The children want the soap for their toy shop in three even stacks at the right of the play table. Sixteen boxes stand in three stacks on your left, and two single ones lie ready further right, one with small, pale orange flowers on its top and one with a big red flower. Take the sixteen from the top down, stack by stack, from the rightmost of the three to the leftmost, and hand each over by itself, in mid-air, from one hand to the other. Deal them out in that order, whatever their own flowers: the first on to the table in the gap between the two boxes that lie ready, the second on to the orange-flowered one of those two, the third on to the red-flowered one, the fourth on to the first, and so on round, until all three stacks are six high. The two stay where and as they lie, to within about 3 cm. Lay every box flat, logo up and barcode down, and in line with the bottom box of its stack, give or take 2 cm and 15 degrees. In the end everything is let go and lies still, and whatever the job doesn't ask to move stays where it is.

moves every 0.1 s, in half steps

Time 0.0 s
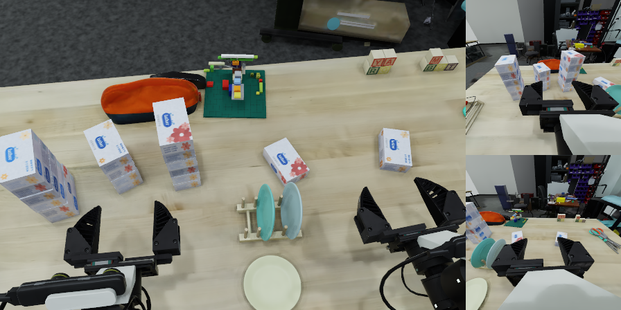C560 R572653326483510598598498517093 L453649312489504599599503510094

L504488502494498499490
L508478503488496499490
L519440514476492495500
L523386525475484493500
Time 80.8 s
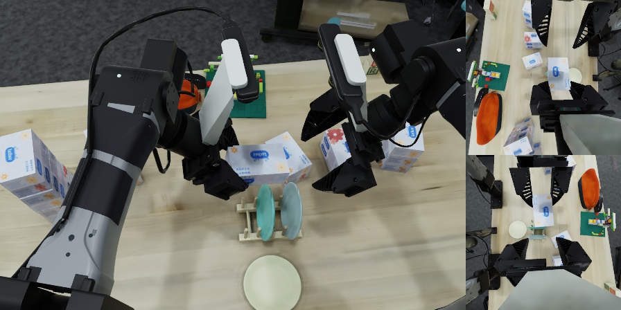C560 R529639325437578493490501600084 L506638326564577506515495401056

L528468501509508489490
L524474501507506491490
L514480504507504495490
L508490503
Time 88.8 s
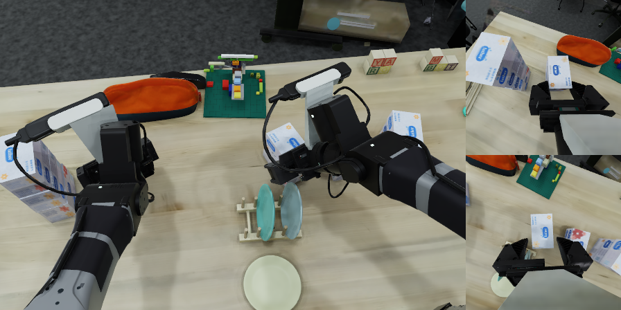C560 R532673349475584547588500547089 L438664344461566565586501551059

R502508498 L497496506502502500484
R502506498 L498496504502500500484
R502506498 L498496502
R502498498 L502486500
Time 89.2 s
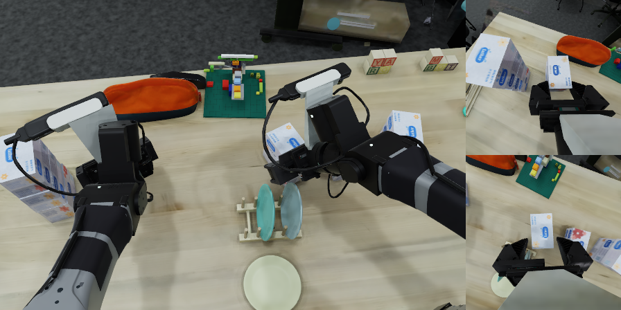C560 R532674349475585547588500547090 L438664344461565565586501550059

R502492498 L504474498
R502474500 L523446491500510498490
R502456500 L540420484502520498490
R495428509 L567404481504546498490
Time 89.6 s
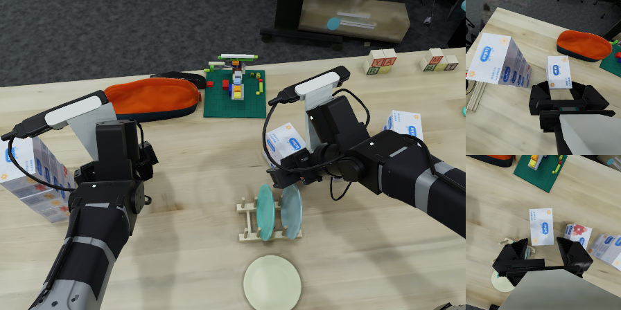C560 R533674346478588543588500547090 L440662340465571562589503546059

R490402519509500505500 L586390488510566497490
R490392517511500505494 L603382494515580496490
R491392509513498506494 L614384493515588496490
R492392497515486508500 L618396487512592497490
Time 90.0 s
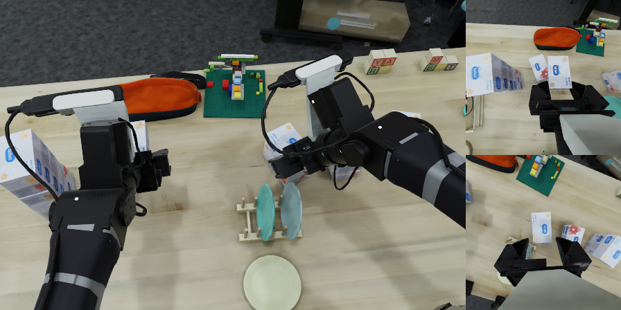C560 R533666346478588542588499547084 L453653336492573568599501511059

R494392485515474510500 L621404484512592497490
R495394473517454512500 L625408482514594498490
R494398467517434514500 L625408478517594496490
R497404459516424516500 L629412477517596496490
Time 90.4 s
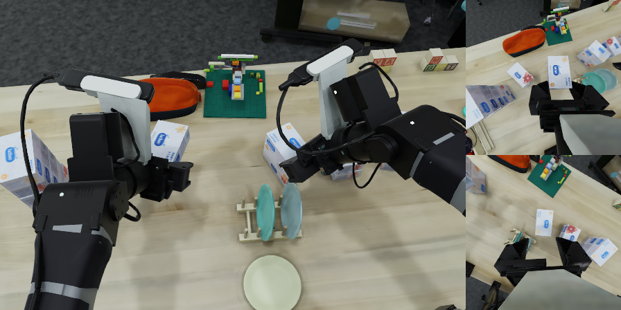C560 R535657341470588538579501562084 L469646332522575562595498469059

R491406455516414516500 L633420477515596496490
R486408448518410518500 L639432478512598497490
R482406448522408523500 L640438476513598495490
R472410446521406525500 L633442477515596496490
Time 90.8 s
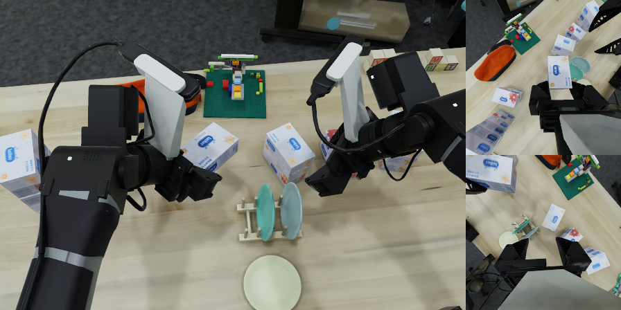C560 R537650332455587521551506586084 L487641329548577543571495430059

R462414447523406527500 L629444477515596494490
R450430464521408527500 L617450481515594494490
R446448476517410526500 L602454485515594492490
R453460491515426524500 L578460491517578490490
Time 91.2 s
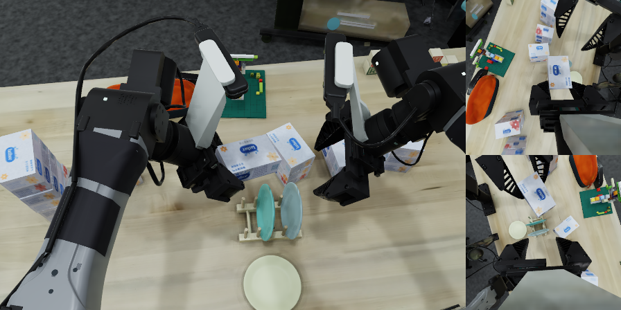C560 R533644325445583502515508598084 L501639326560578518538492408059

R462462498517442524500 L563462495519562488490
R472460499518462522500 L545460493519540488490
R480462500516476518500 L535460494515526488490
R484464500510486515500 L527462491512516487490
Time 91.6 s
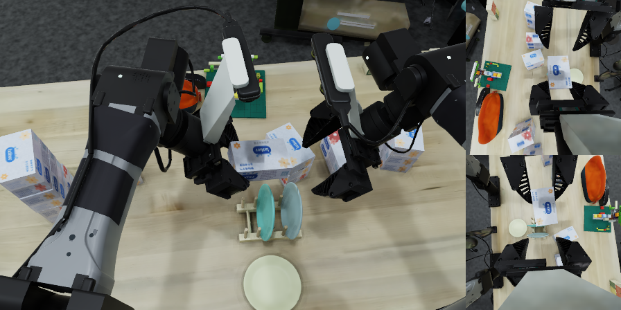C560 R530643325441581493493504600084 L506638327563577507516497401059

R486468498507490513500 L527466493507510489490
R486470498507492513500 L525470493505508489490
R488472499505494513500 L525470493503506488490
R490476499503496510500 L521474492503506490490
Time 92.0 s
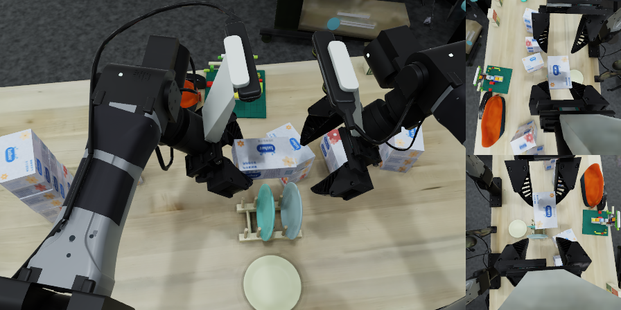C560 R529641325439579493490502599084 L508636327566575507513498401059

R494482499503498508500 L515482494501504494490
R498490500 L507490495
R502496500 L502496498
hold
